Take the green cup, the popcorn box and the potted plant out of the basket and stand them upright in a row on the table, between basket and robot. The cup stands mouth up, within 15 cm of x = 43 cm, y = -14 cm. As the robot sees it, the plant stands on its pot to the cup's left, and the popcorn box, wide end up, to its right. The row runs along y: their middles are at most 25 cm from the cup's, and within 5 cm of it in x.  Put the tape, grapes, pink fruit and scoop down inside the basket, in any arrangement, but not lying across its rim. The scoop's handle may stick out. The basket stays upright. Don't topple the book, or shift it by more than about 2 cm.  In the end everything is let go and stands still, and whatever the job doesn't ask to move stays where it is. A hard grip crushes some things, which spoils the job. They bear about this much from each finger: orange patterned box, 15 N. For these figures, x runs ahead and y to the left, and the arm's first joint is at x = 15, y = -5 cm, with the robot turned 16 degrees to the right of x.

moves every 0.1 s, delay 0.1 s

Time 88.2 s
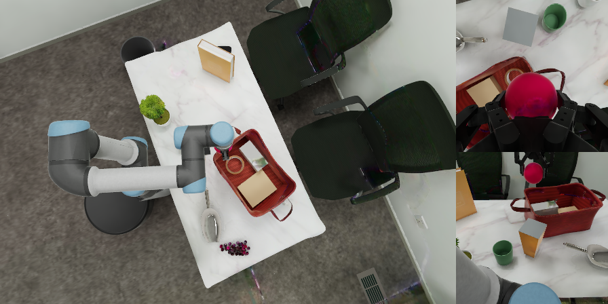C583 R494799291499600500487499599072

R500493495
R499495498
R499496499
R499497500
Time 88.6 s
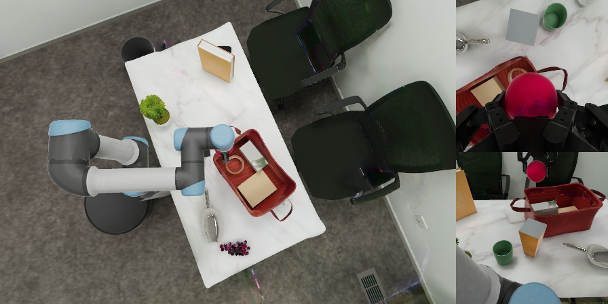C583 R494798289500600500488499599072

hold
hold
hold
hold
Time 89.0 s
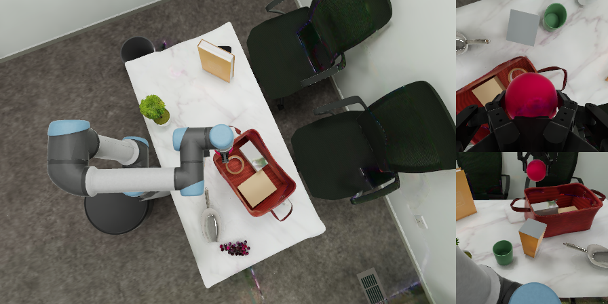C583 R494797289500600500489500599072

hold
R503506500
R511521497500502500490
R522543493500504500490
R532569487500508501490
R538593482500511501490
R539613477500513501490
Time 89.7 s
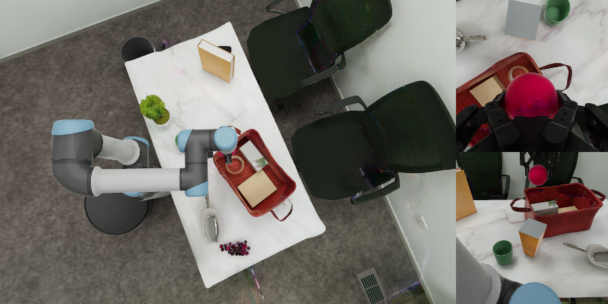C583 R500808288500600500493500600072

R534625473500515500490
R523600478500512500490
R515601478500512500490
R506597478500512500490
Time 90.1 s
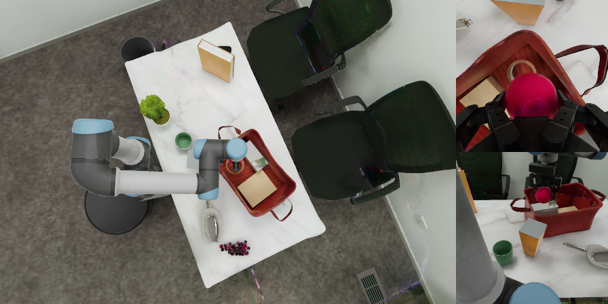C583 R508835282500600500504499600072

R500596478500512500490
R496587480500511500490
R494568484500508501490
R494546489500506501490
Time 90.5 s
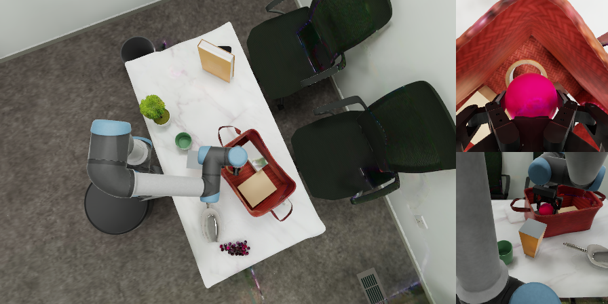C583 R508856277501600500513499599072

R495528493500503501490
R497516496
R498509498
R498505499
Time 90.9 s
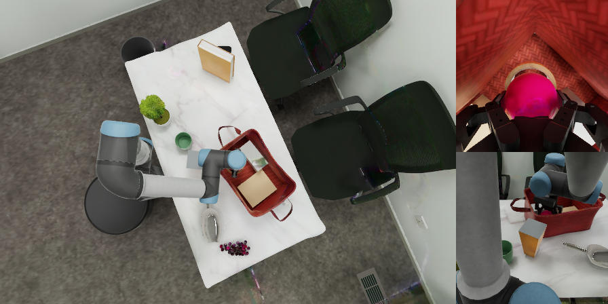C583 R507862276500600500515500599072

R498504499
R498503499
R499502499
hold
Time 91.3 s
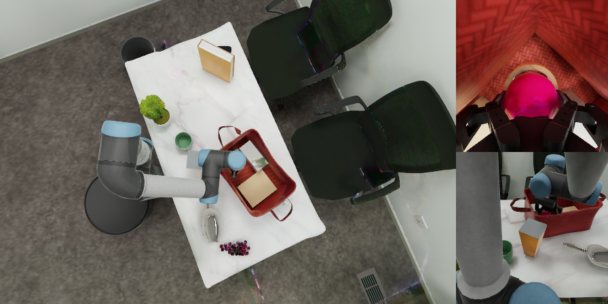C583 R507863276500600500515500599072

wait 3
R500501500
R500504500
R500505500
R500506500
R500505500
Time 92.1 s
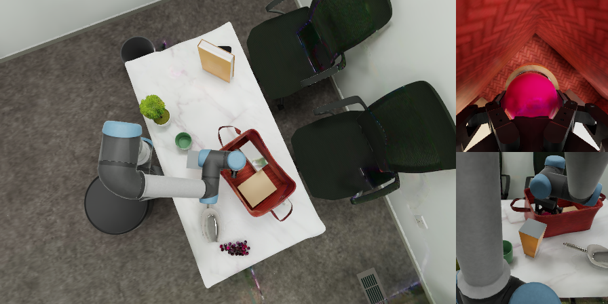C583 R507864275500600500515500599072

R500504500
R500502500500500500514
R500501500500500500513
R500500501500500500513
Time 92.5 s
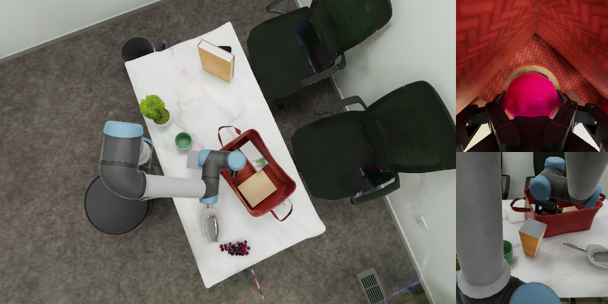C583 R507865275500600500515500599072

R500500501500500500513
R500489501500500500513
R500478501
R500456500
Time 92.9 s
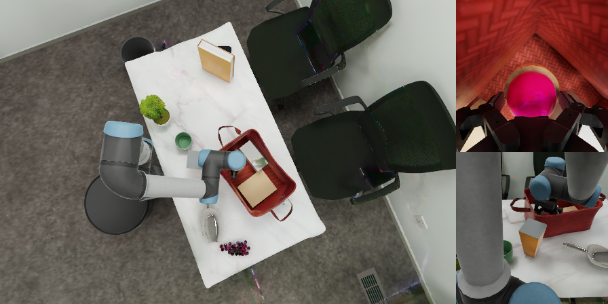C583 R507864275499600500516500599085

R501437499
R501423492
R501414484500499500500
R500431485
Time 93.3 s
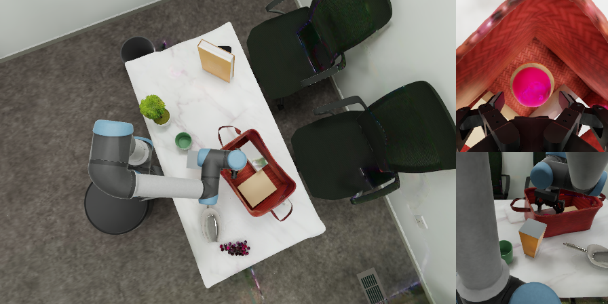C583 R507850274499600501516500599085

R500432475500498500500
R500433466
R500431454501497500500
R500429445501497500500
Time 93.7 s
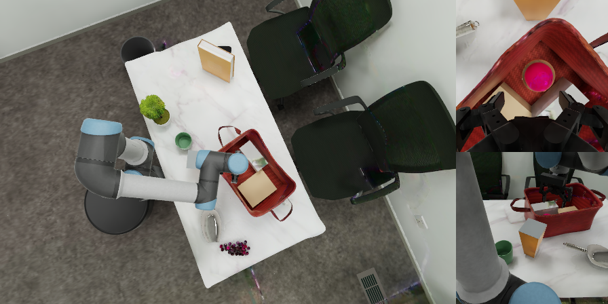C583 R507834268499600501514500599085

R499444455
R499446450502497500500
R499447445502497500500
R499446437502497500500
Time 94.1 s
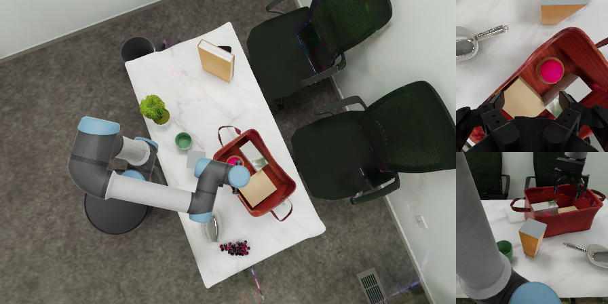C583 R507820256498600502512498599085

R500444429502497500500
R499456444
R499469461
R499481478
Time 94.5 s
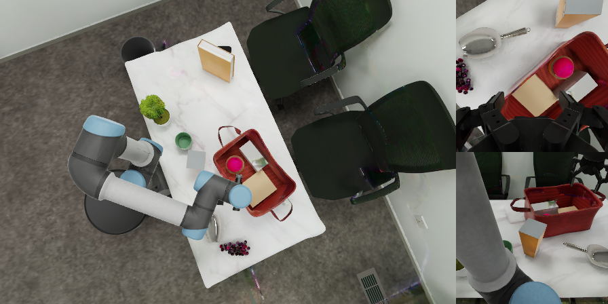C583 R506809241498600503510497599085

R499489490
R500493496
R500495499
R500497500
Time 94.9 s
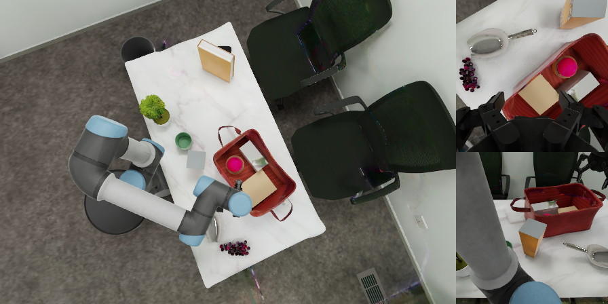C583 R506806238498600504509497599085

hold
hold
R500501502
R500502502
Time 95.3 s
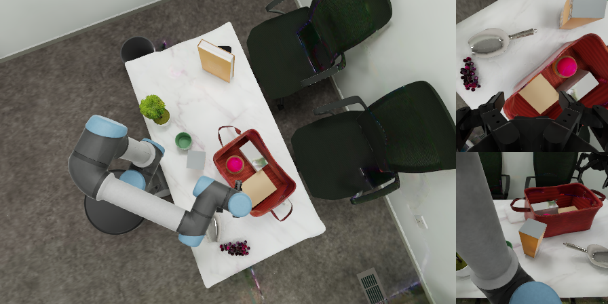C583 R506806238498600503509497599085

R500502502
R500502501
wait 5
R505506491
R515523466500499500500
R526549430501497500500
R532579389502496500500
R526570401502496500500
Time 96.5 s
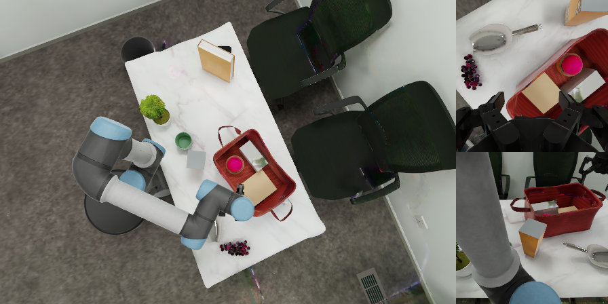C583 R510813228498600504508496600085

R520590378503495499500
R511569408503497499500
R502587389503496499500
R498567416503497499500
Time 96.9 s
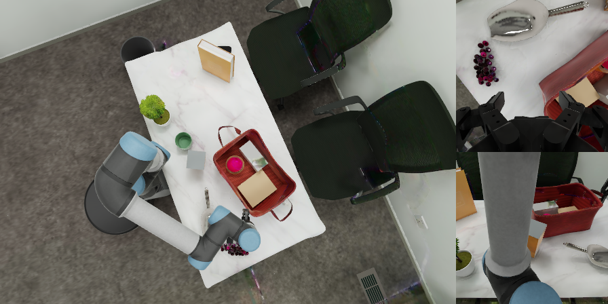C583 R515832202499600506505494600085

R489581402503496499500
R481583403503496499500
R483567424502497499500
R482556438
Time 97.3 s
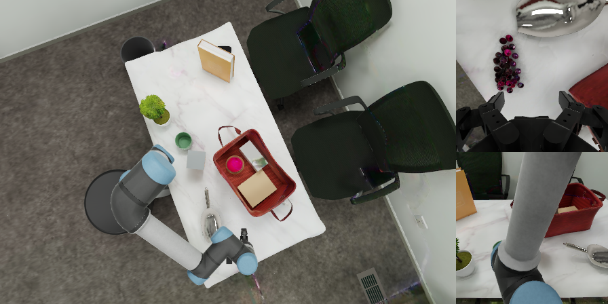C583 R513851179500600508501492600085

R487536461
R491522476
R495513487
R497507493
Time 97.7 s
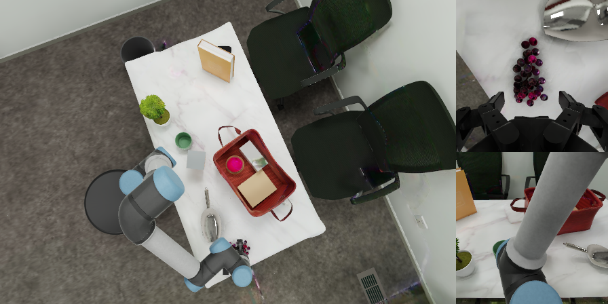C583 R510858171500600508500492600085

R499504497
hold
hold
R501498502
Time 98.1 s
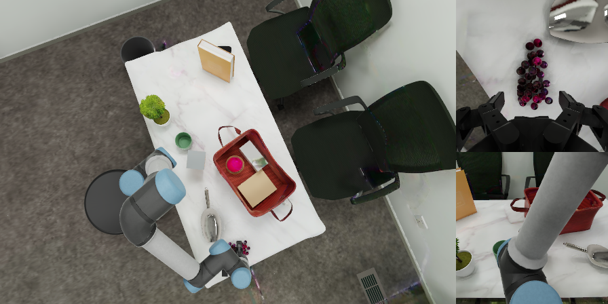C583 R509860169500600509500491600085

R501498502
R501498502
R501498502
R501498502
R500498501
R500498500
hold
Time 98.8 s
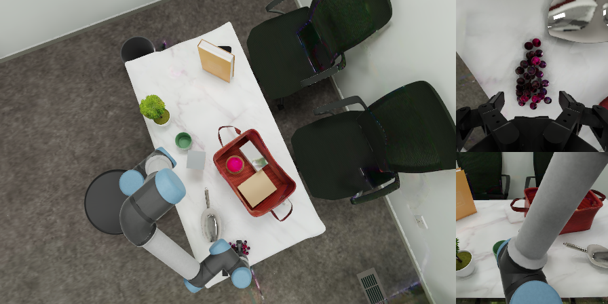C583 R509860170500600509500491600085

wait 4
R499506501500499500500
R498512502
R498515502501498500500
R498520502
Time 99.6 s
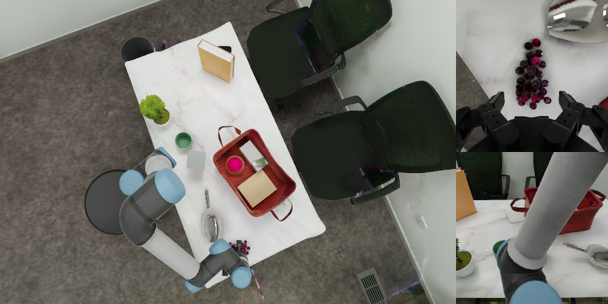C583 R509861170500600509500491600085

R499523502
R499525502
R499527502
R499527502
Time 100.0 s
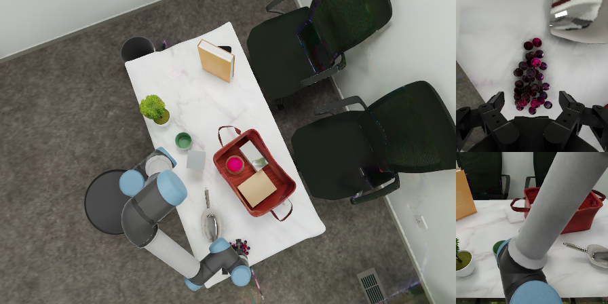C583 R509866170500600509499491600085

R499528502
R499526502
R500524502
R500521502
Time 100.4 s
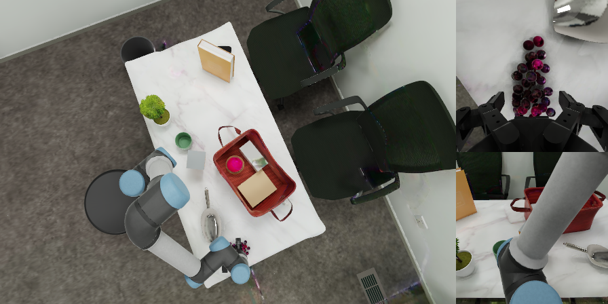C583 R509871171500600509499491600085

R500518502
R500515502
R500511502
R500508502
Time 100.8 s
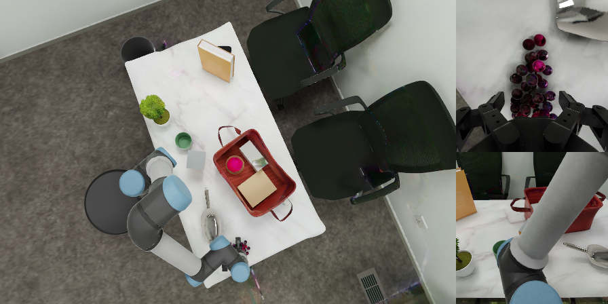C583 R509875171500600509499491600085

R500506502500500500460
R500505502500500500460
R500504501500500500460
R500502501
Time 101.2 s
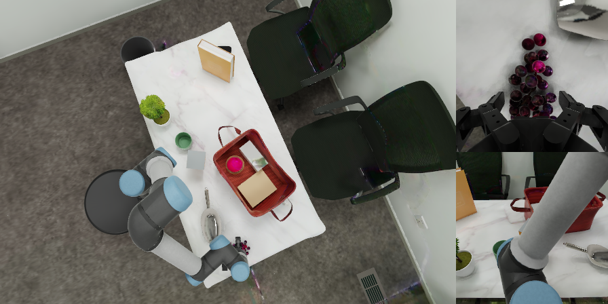C583 R509876171500600509499491600074

R500501500500500500460
R500501500500500500460
R500500500500500501460
R500500501500500501460
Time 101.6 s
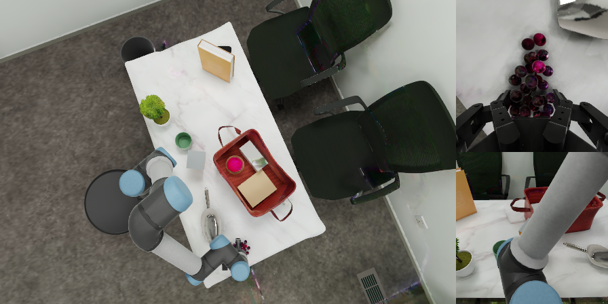C583 R509876171500600509498491600063

R499500501
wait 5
R499489500
R499478500
R501456504501502500490
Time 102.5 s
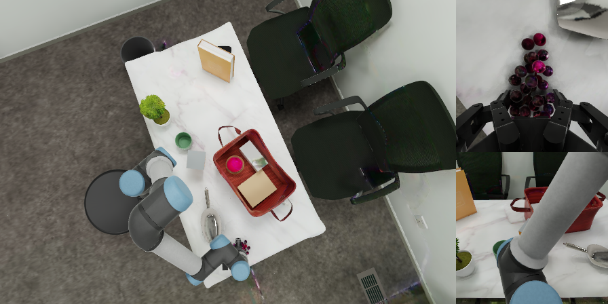C583 R509875171499600509499491600063

R503437507500503499490
R509425520500507498490
R514420532500510498490
R513436529500509498490
